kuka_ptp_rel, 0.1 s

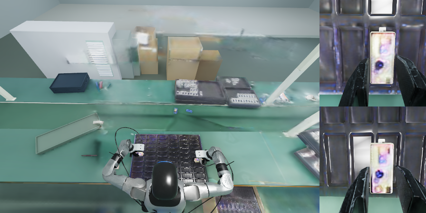R joints -24 -85 22 5 21 -2 83, 226 -261 41, -2 37 -93, 100 3 -1, 27. L joints -58 84 -53 -6 -25 23 -76, 260 195 31, -1 -38 -93, -100 -3 2, 27. Camera -100 32 1033, 64 1 -77, 3 -100 1

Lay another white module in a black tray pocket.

R: PTP_REL {A1 -0.02, A2 -0.01, A3 0.06, A4 0.00, A5 0.04, A6 -0.05, A7 -0.07}
R: GRIP(15.6)
L: GRIP(15.4)
